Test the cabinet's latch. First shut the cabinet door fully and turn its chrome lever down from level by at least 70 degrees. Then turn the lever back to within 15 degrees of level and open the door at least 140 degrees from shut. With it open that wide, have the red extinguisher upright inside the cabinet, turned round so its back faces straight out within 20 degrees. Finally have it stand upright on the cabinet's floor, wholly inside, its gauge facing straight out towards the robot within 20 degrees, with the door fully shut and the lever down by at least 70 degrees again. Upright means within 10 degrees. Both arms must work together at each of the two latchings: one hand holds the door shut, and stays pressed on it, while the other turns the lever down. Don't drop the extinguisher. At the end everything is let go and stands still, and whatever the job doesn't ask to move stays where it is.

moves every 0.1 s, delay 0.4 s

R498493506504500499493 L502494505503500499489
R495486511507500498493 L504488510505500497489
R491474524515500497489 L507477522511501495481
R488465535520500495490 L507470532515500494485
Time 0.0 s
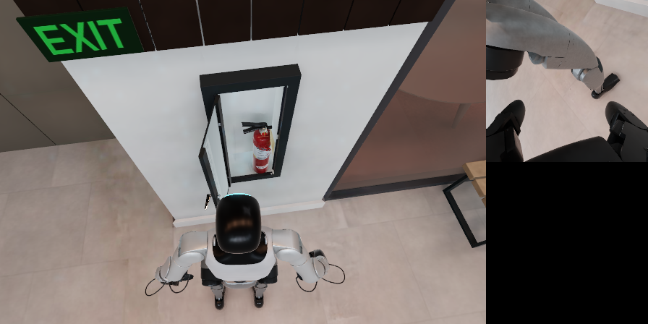C561 R562831308425565494549562562094e555755288 L436830298589545498459583538094e439756289

R487459541523500495487 L509466535517500493479
R487457542523500494490 L509464536517500493484
R488457541523500494487 L509464535517500493479
R488457539523500494490 L508463534517500493485
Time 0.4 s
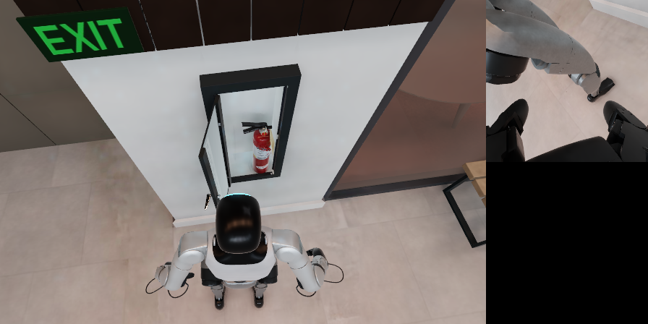C561 R559824311427568501550553569085e554752280 L439824301591541500463582545078e439753282

R489457538523500494486 L508463534517500493479
R488457537523499494490 L508462533517501493485
R488457536522499493486 L508462532517501492479
R488457535522499493490 L508462531517500492485
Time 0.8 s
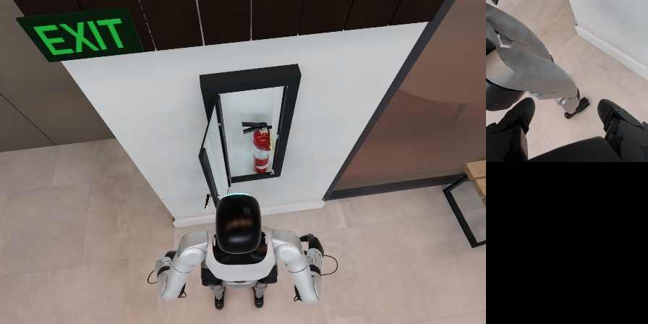C561 R552809325430568522552528581070e551749272 L443811313595532506471574561053e439750275

R488456535522500493487 L508462531517500492479
R487457534522499493490 L508461531517500493485
R486456534522499493486 L509461531517500493482
R486456535523499493490 L509460532518500493488
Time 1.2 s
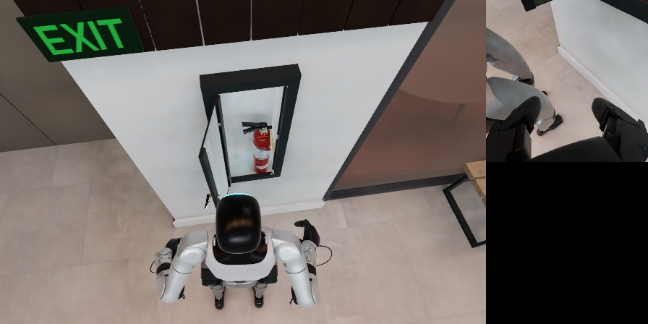C561 R548797336433565537553506585057e548749270 L446801321597523509478565573033e438749274

R486455535523499493491 L509460531518501492486
R486456534523499493494 L509460531517501492492
R485455533522499494500 L509460530517501492500
R485456532522499494500 L510460530517501492500
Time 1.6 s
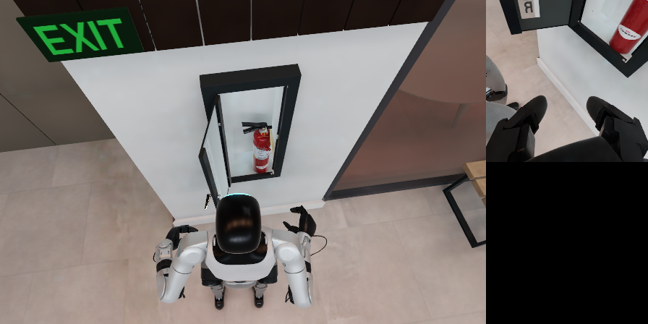C561 R542782349438556554552478583042e545751272 L449787332599512512484550585007e438749275

R485455532522499494500 L510460529518501492500
R485456532522500494500 L510460529517500492500
R485456532522500494500 L509460529517500492500
R485456531522500493500 L509459529517501492500
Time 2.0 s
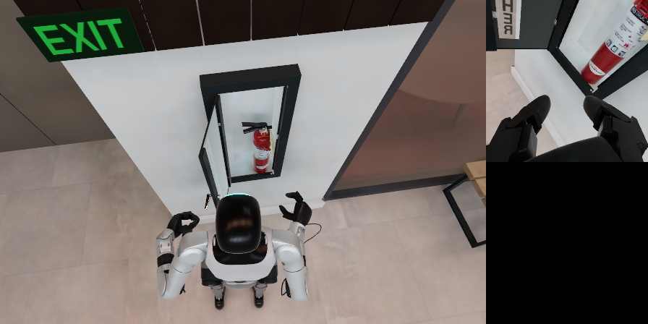C561 R538770359440546565550458576039e544755277 L452777341599503511488537592000e438751278

R485458530522499493500 L509459528518501492500
R485459530522499494500 L510459527517501492500
R487465525518499495500 L508465522515500493500
R489471519515500496500 L506471517512500494500
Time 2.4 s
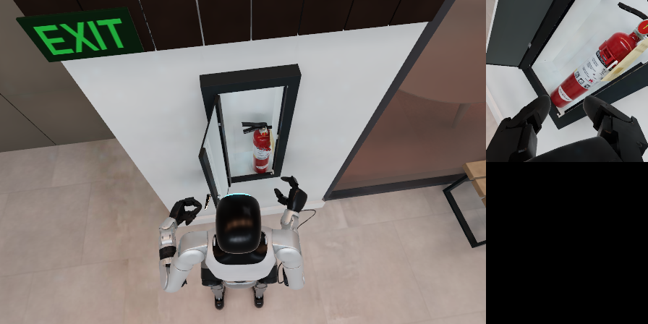C561 R532754372442530576546434560039e543760290 L456764352599492509493518598000e438754285

R493483509509500498500 L503481509508500496500
R496489503505499499500 L501488504505500498500
R497492500504499500500 L500492501503500499500
R497491499504499500500 L500492501503500499500
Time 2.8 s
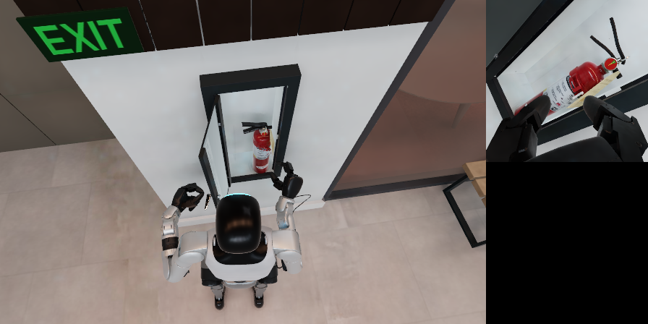C561 R528745380443519580542423548039e542762298 L458755359599485507494505600000e438756290

R497491499503499500500 L500491501503500499500
R497491499503499500500 L500491501503500499500
R498492500 L500493501503500499500
R499496500 L499495501
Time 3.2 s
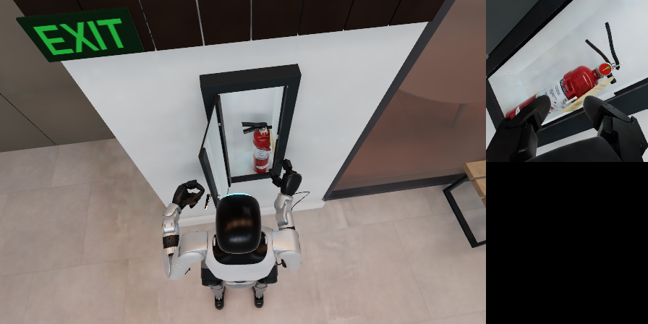C561 R528744381443517580541422546039e542763301 L459754360598484507494504600000e439757292

R499498500 L500497501
hold
hold
hold
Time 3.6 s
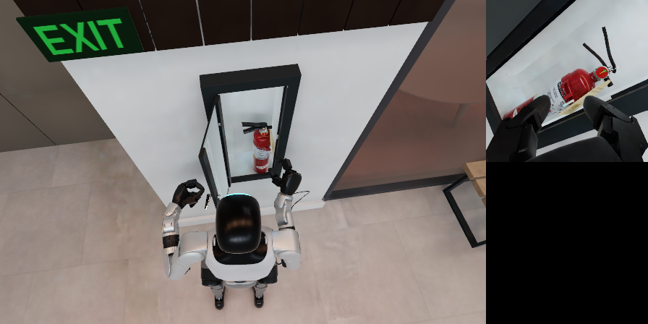C561 R527742381443515580541421545039e542763301 L459753360598483506494502600000e439757292

hold
R502499502502500498505 L505500499
R504499504503500497505 L511500498
R506500506503500496500 L516500498
R507501507502500496500 L517502498
R507501507502499496500 L517503498
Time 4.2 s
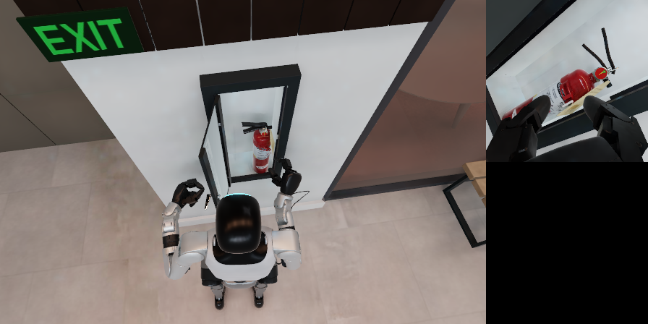C561 R527742381442515580540419543039e542762302 L459752360598482506494500600000e439757292

R508501506502500496500 L517504497
R508501506502500496500 L518503497
R508501506503500496500 L518503497
R508501507503500496500 L518503497
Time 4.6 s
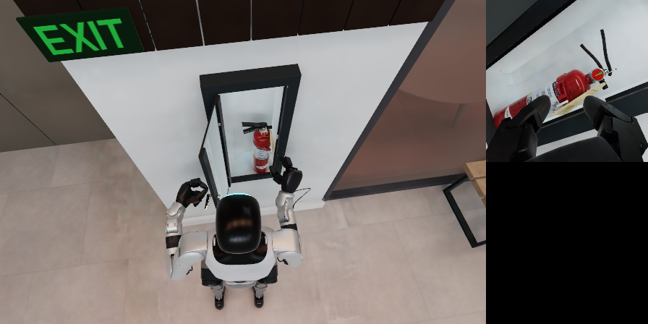C561 R529741384442515580535416541039e544762304 L464751360598481506494500600000e441758291

R509501507503500496500 L518503497
R509500506502500496500 L518503498
R509500506502500497500 L519502499
R509499506503500497500 L519502499499502501500
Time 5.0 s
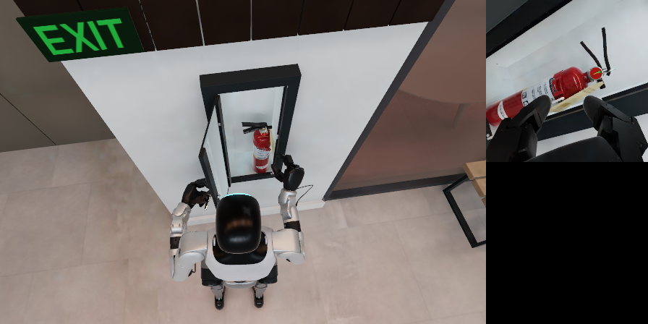C561 R530741385442515580530413538039e546761306 L469751360598482506494500600000e443759291

R510500507503500497500 L519501500
R510500507503500496500 L518500502499502502500
R510500507503500496500 L519499502499502502500
R510499507503500496500 L518498503499502502500
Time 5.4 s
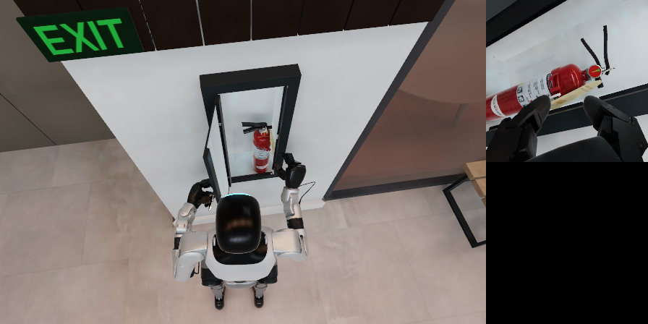C561 R532741388442515580525410535039e549760309 L475750360598482506494500600000e445759291

R510499507503500496500 L518498503499502502500
R510499506503500497500 L518497503499502503500
R510499506503501496500 L518497503499502503500
R511499507503501496500 L518497503499502503500
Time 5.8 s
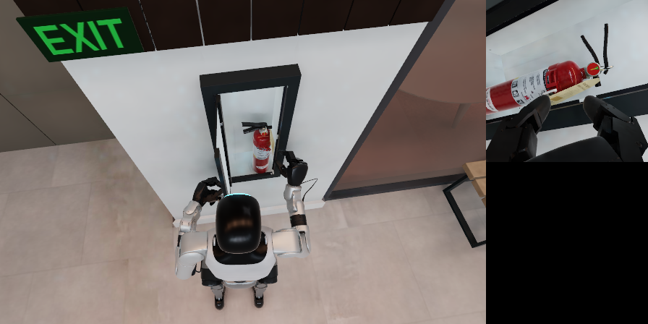C561 R533741390442515580520407532039e551758311 L480749361598483505495500600000e446760294

R511498507503501496500 L518497503499502503500
R511499507503501496500 L517498502499501504500
R511499507503501496500 L518497502499502504500
R511498507503500496500 L517497503499502504500
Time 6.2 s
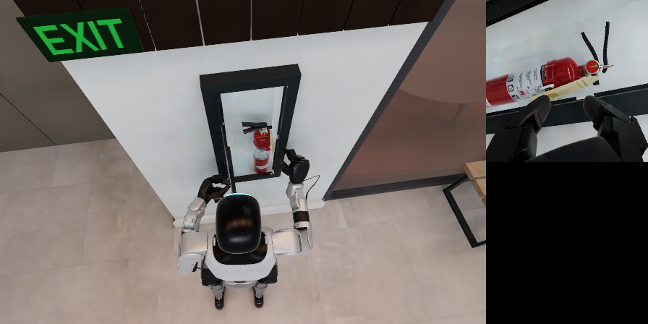C561 R535741392441515580515405529039e552757314 L485747363599486503497500600000e447761297

R510499507503500496500 L518496503499502503500
R510499507503500496500 L517497503499501503500
R510499507503501495500 L517497504499501504500
R511498506503501495500 L517497505499502504500
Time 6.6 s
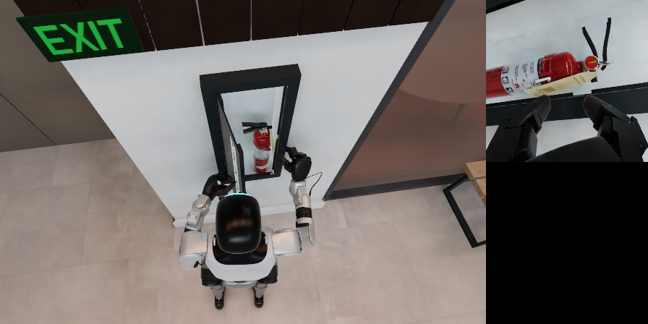C561 R537741395441515580509404525039e554754318 L491745365599490501498500600000e449761302

R511498506503501496500 L517497505499502504500
R511498507503500496500 L516498505499502504500
R511498507503500496500 L515499506499501505500
R511498507503501496500 L515499507499501505500
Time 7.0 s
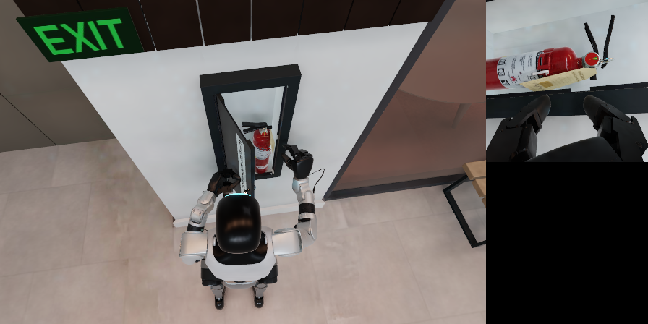C561 R539741397441515579503402521039e555752322 L496743367600493500500500600000e451761308

R511498506504501496500 L515499508499501505500
R510498505503501498500 L515499509499501505500
R508499502 L515499510499501506500
R507498501 L514500510499500506500
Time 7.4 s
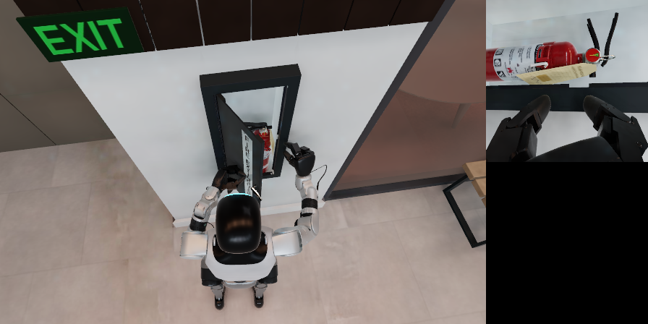C561 R541741399441515579498401517039e556749325 L500741369600497499501500600000e453760314

R506496501 L514500511500499506500
R506497501 L512501512499498506500
R506496501 L511501512499497506500
R505496501 L508502508500498504500
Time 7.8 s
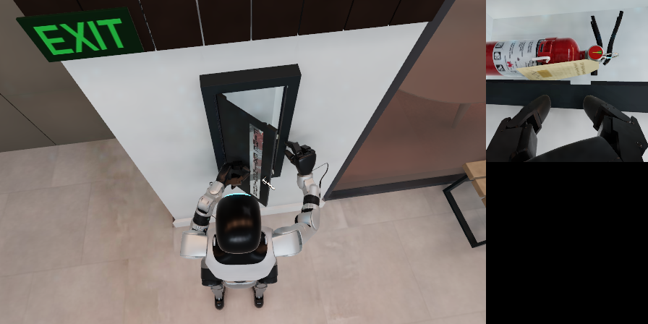C561 R541741400440515579496401516039e556747328 L504739373600502498502500600000e456759320

R504496501 L508503508500497504500
R503497501 L508501509500497504500
R502499500 L508499509500497504500
L507500508500497503500
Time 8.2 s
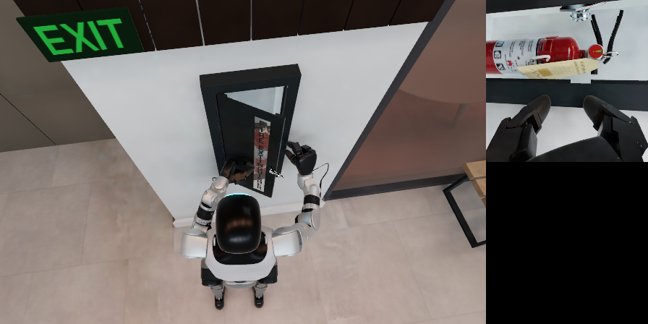C561 R542741400441515579496401515039e556747328 L507739377600506501499501600000e458757324

L506501508500497503500
L506501508501497503500
L505500507501498503500
L505500506501498502500
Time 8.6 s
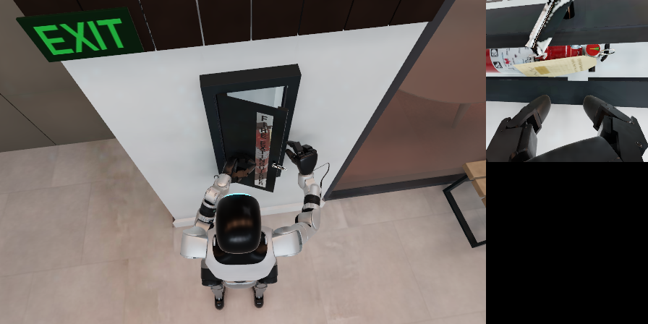C561 R543740400442514580497401515039e557747328 L508738379600508504496501600000e460756326

L505499506
L505499506501498502500
L504499506
L504499505501498502500
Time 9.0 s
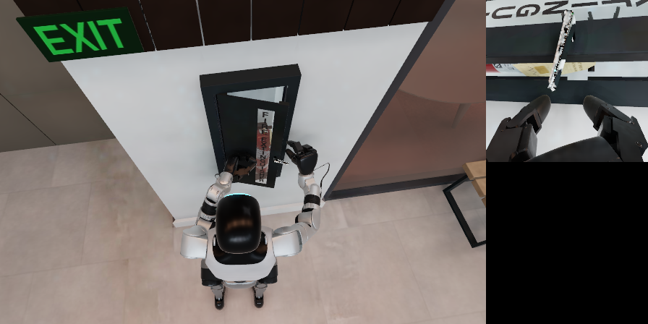C561 R543740400442514580496401515039e557747328 L509739382599510507493502600000e461755327

L504499505
L503498504
L503498504501498501500
L503498503
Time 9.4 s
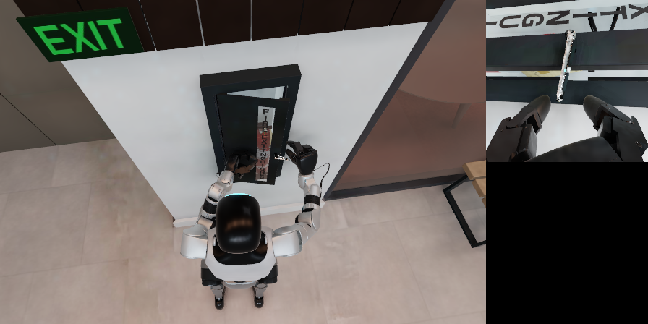C561 R543740400442514580496401515039e557747328 L510739384599511509491502600000e462754328

L503498504
L503498504
L503498504501499502500
L503498503
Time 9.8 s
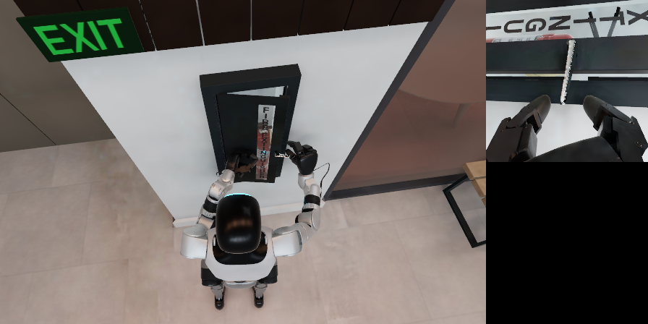C561 R543740400442514580496401515039e557747328 L510739385599511511489502599000e463754329

L504498503501498501500
L504499503
L503499504
L503499504502499502500
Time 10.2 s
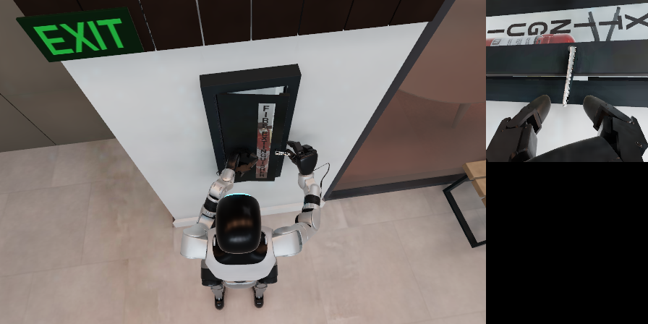C561 R543740400442514580496401515039e557747328 L510738386599511511489502599000e464754329

L503498504
L503498502
L503498501
L503498501
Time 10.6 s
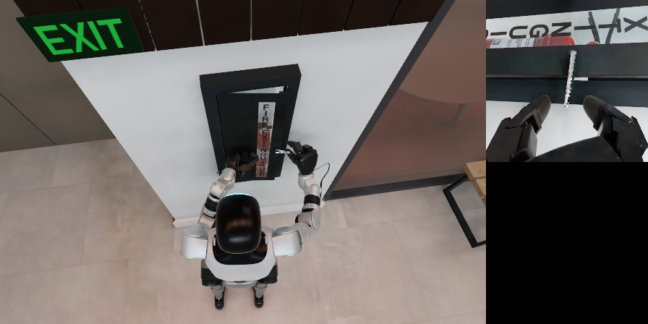C561 R543740400442514580496401515039e557747328 L510738387599511513487502599000e464753329

L503498501
L503498500
L503499500
L502499499
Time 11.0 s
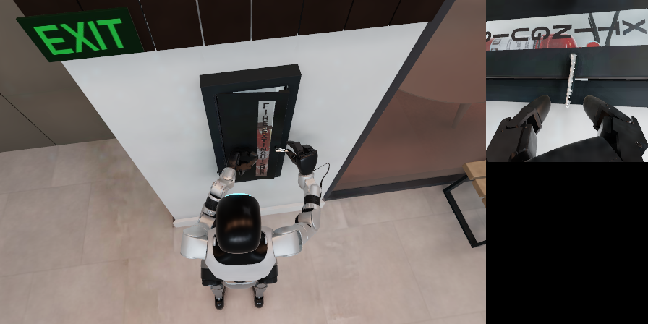C561 R543740400442514580496401515039e557747328 L510738387599511513487502599000e464753330

L502499499
hold
hold
hold
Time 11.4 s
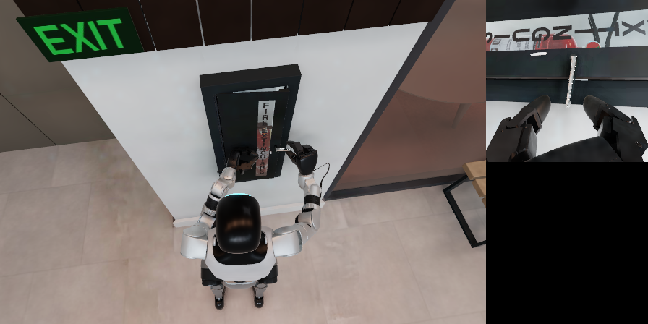C561 R543740400442514580496401515039e557747328 L511738387598512514486501599000e465753330

hold
R499500501 L500500501
R499499502 L500500502
R498499502 L499501503
R497499503 L499501504
R497499503 L498501504
R496499503 L498500504
R496500503 L498500504
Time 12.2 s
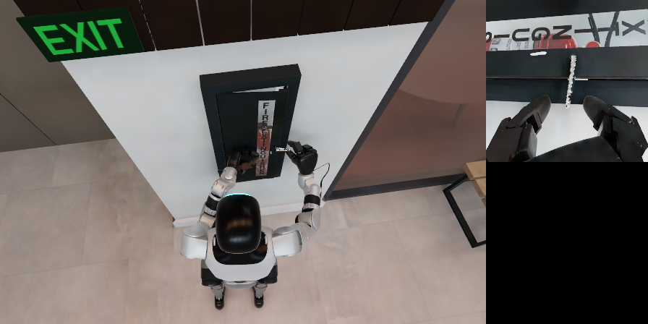C561 R543740400442515580496401515039e557747328 L511738388598512513487500599000e465753330

R495500503 L497500505
R495500503 L497500505
R495500503500500500500 L497500505
R495500503 L498500505
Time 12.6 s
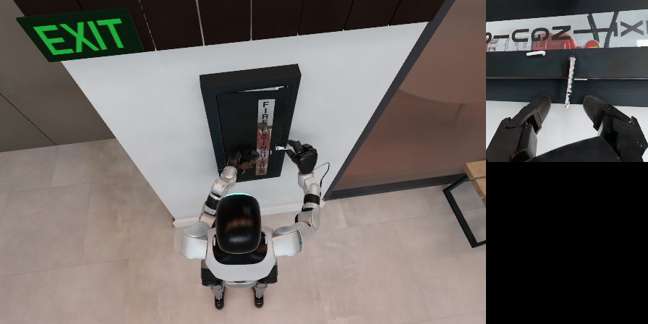C561 R542740401442514580497401515039e556747328 L511738388598513513487500599000e465752331

R495499503 L498500505
R495498502 L497500505
R494499502 L497500505
R494499503 L497500505
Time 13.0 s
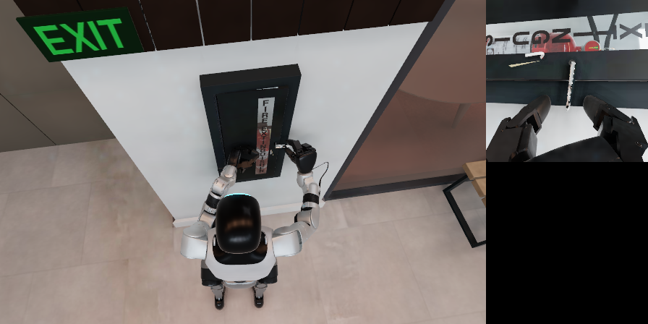C561 R542740401443514581497401516039e556747329 L511738389598512513487500599000e465752331

R494499503 L497500505
R495499502 L497500505
R500500500 L500500500500500500500
R500500500500500500500
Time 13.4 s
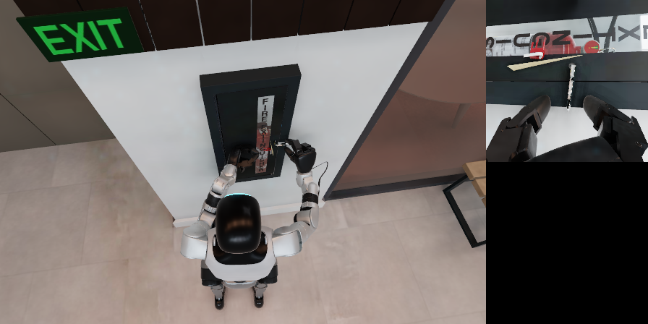C561 R541740402443514581497401515039e555747329 L511738390598512512487501599000e465751332

hold
hold
L499500502
L499500503
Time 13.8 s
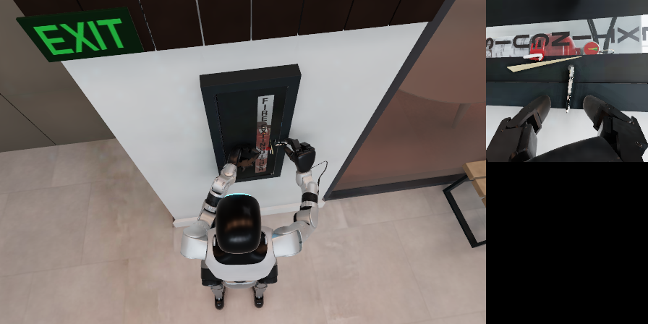C561 R541740402443515581497401516039e555747329 L511738390599512512488501599000e465751332

L499501503
L499500503
L499500503
L499500502
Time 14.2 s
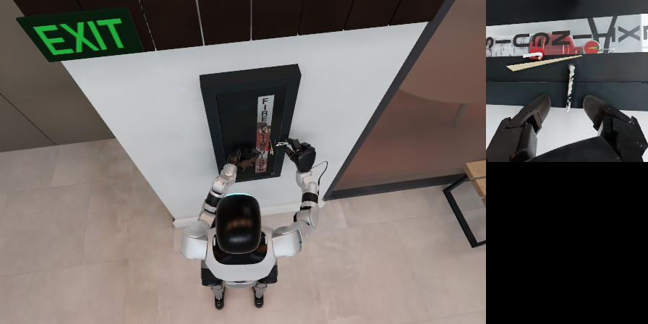C561 R541740402443514581497401516039e555747329 L511738390599512512488501599000e465751332

L499500502
L498500502
L498500502
L499500502
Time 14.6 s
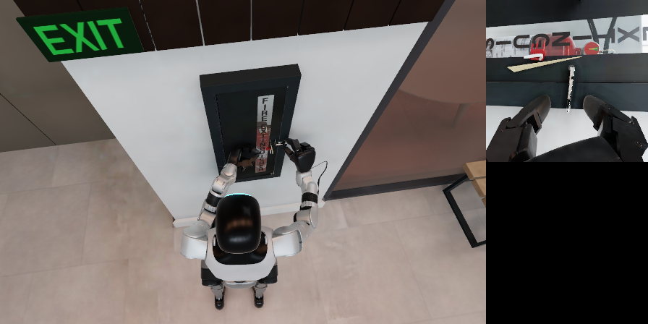C561 R541740402443514581497401515039e555747329 L512738391599512511488501599000e465751332

L499500502
R498500502500500500485 L498500503
R497499504500500500485 L498500505
R496499505500500500485 L498500504
R497500505500499499490 L498500504
R497501505500499499486 L498500504
R498502503499499500489 L498500504
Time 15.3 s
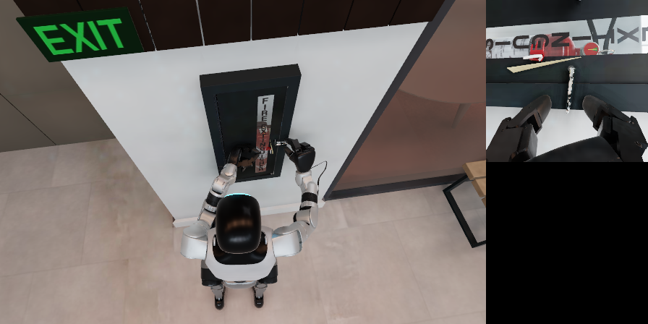C561 R540739403442513581498401515032e555746330 L512738391599512511489501599000e465751332

R500502501499500500493 L497500504
L497500504
R500501500500500500486 L497500504
R500501500500500500486 L497500504
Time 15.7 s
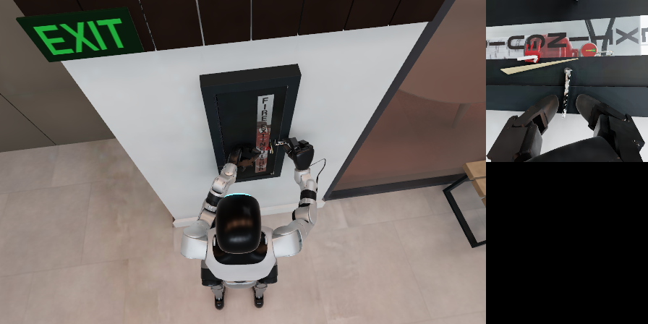C561 R539739404442514581497401515017e554745332 L512738391599512511489501599000e465751332

R500501500500500500493 L498500504
L498500504
L497500504
L497500504
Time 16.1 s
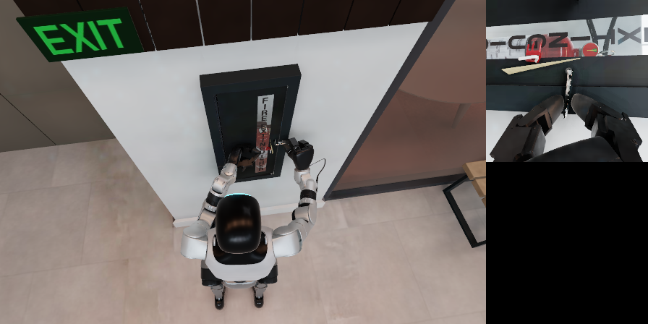C561 R539739405442514580497401515005e554745332 L512738391599512511489501599000e465751332

R499503500499500508499 L497500504
R499506500497500516499 L497500504
R498508500496499522499 L497500504
R498510499496499523499 L497500504
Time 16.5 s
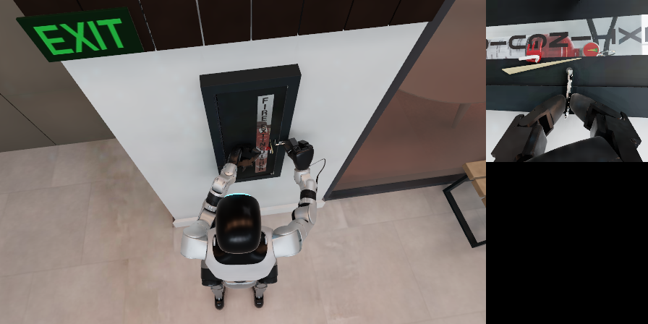C561 R539739405442514580497401515005e553746332 L512738391599512511489501599000e465751332

R497510499496499523499 L497500504
R496510499495499522499 L497500504
R495510499495499522499 L497500504
R494510499496499522499 L497500504
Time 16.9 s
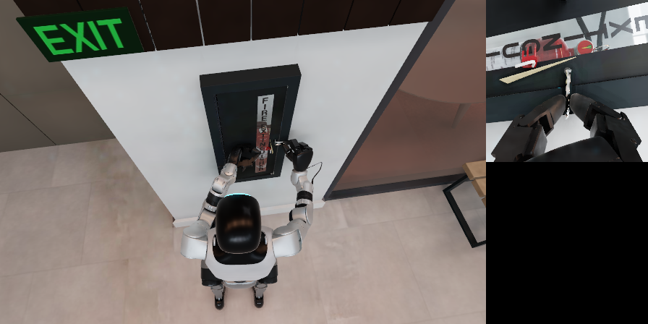C561 R539741404441501581523404518004e549748332 L512738391599512511489501599000e465751332

R493509498496499522499 L497500504
R493509498495498522499 L497500504
R492508498495498522499 L497500504
R491508498496498522499 L497500504
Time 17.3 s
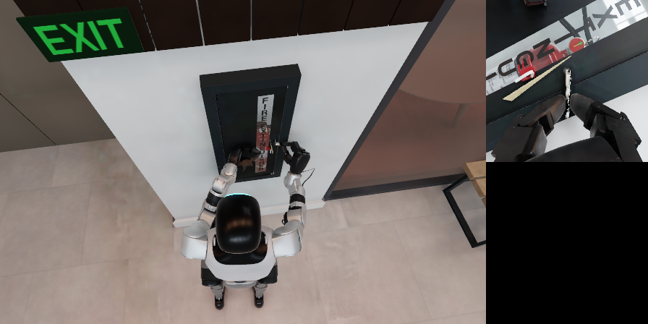C561 R538743404442491581545414522004e545751331 L512738391599512511489501599000e465751332

R491508498496499522499 L497500504
R491507498496499521499 L497500504
R493505498497498514499 L497500504
R493504498498498512499 L497500504
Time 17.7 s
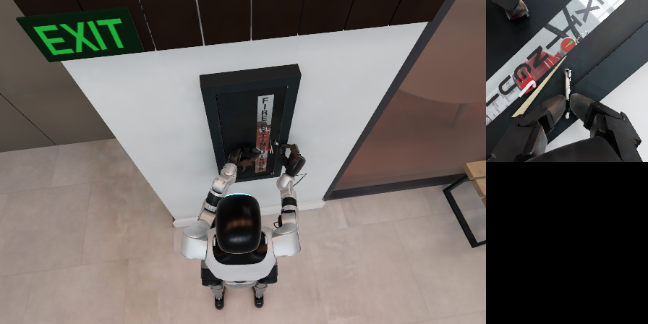C561 R536745404446479582567431527004e540755328 L512738391599512510489501599000e465751332

R492504498498498513499 L497500504
R491504498497499514499 L497500504
R491504498497499513499 L497500504
R491503498498498512499 L497500504
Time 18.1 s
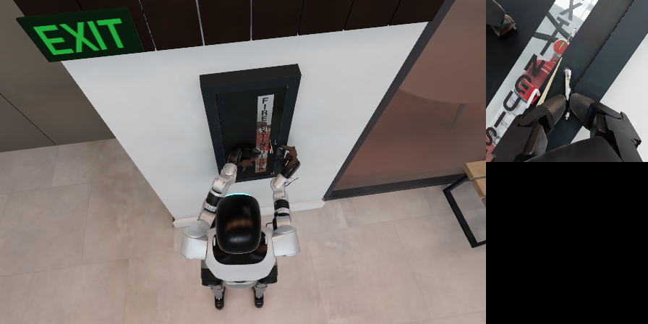C561 R535746404452471583581449529004e534757326 L512738391599512510489501599000e465751332

R492503498498498511499 L497500504
R492503498498498510499 L497500504
R492502498498498509499 L497500504
R492502498499499509499 L497500504
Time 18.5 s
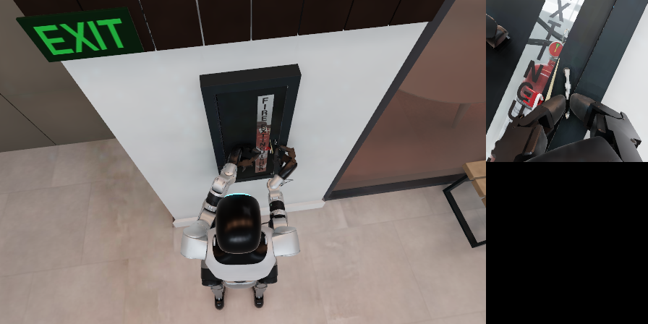C561 R533747403457466584588464530004e531758325 L512738391599512510489501599000e465751332

R493502498499499505499e497501497 L497500504e500499501
R494502499499499505499 L497500504
R493501499499498503499e501501498 L497500504e500499501
R493501499499498504499 L497500504
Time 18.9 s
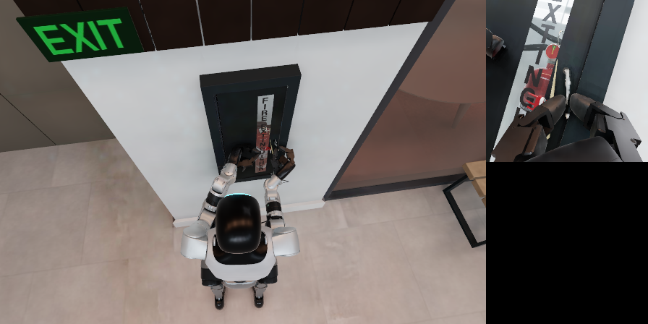C561 R532747403461463584592475531004e529758324 L512738391599512510489501599000e465751332

R492501498499498505499 L497500504
R493501498499498504499e498501497 L497500504e500499501
R492501498499498504499 L497500504
R492501498499498505499 L497500504
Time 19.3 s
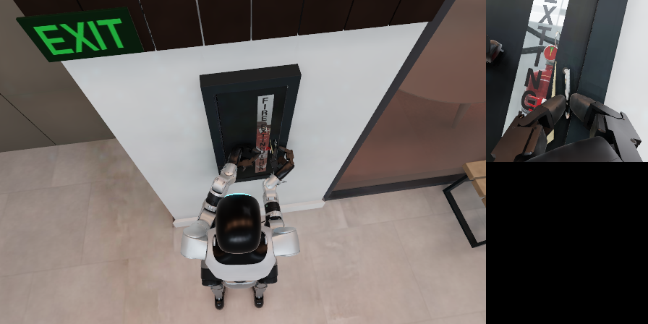C561 R532747403463462585593480531004e528758324 L512738391599512510489501599000e465751332

R493501498500499504499e499501498 L497500504e499499501
R492501498500499505499 L497500504
R492501499500498503499e501501499 L497500504e500499501
R493500499499499504499 L497500504
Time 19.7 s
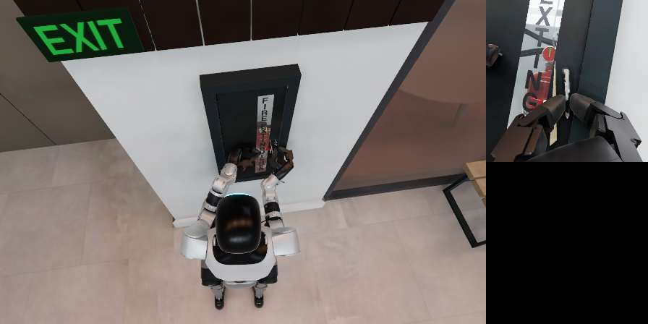C561 R531748403465461585594486532004e528758323 L512738391599512510489501599000e465751332

R491501498499498505499 L497500504
R493500498499498504499e499501498 L497500504e500499501
R492500498499498505499 L497500504
R491500498499498506499 L497500504
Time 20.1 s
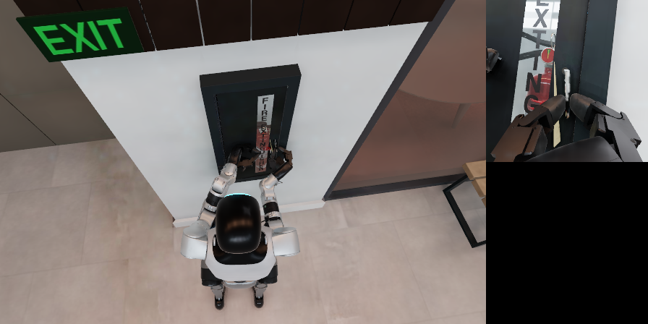C561 R531748403467460586594490531004e528758323 L512738391599512510490501599000e465751332

R493500498500499504499 L497500504
R494500498 L497500504
R494500499 L497500504
R494500499 L497500504
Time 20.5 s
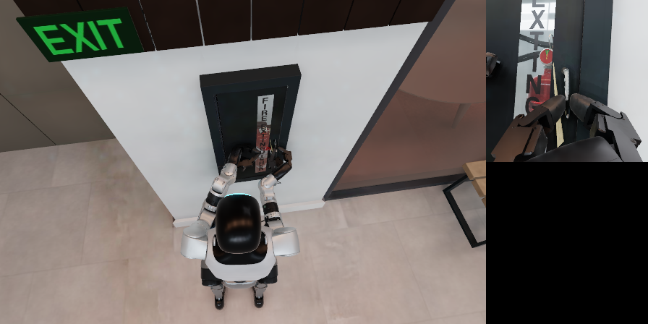C561 R531748403470459586595497532004e528759323 L512738391599512510490501599000e465751332

R494500499 L497500504
R494500499 L497500504
R494500499 L497500504
R494500499 L497500504
